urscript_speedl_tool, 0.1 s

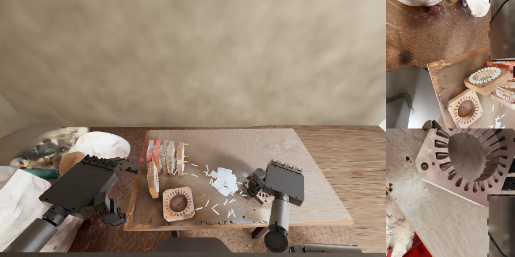R 313 689 340, -6 100 -1, -95 -6 -30, 98, tips -99 -1 163, -170 -135 144, -137 -148 150, -52 -80 42, -34 -101 43. L -231 530 218, 12 99 -8, -41 12 91, 132, tips -106 20 158, -179 163 137, -155 185 137, -47 84 40, -29 104 40. Base. Camera 758, 0 70 72, 100 -1 0

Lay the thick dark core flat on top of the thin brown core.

speedl(in_tool([-0.085, 0.110, -0.003, -0.02, -0.06, -0.42]), a=5) # right
rq_move(129) # right
set_thumb([0.000, 0.000, 0.000]) # right
set_index([0.000, 0.000, 0.000]) # right
set_middle([0.000, 0.000, 0.000]) # right
set_ring([0.000, 0.000, 0.000]) # right
set_little([0.000, 0.000, 0.000]) # right
speedl(in_tool([0.000, 0.000, 0.000, 0.00, 0.00, 0.00]), a=5) # left
rq_move(58) # left
set_thumb([0.000, 0.000, 0.000]) # left
set_index([0.000, 0.000, 0.000]) # left
set_middle([0.000, 0.000, 0.000]) # left
set_ring([0.000, 0.000, 0.000]) # left
set_little([0.000, 0.000, 0.000]) # left
set_base([0.000, 0.000, 0.00])
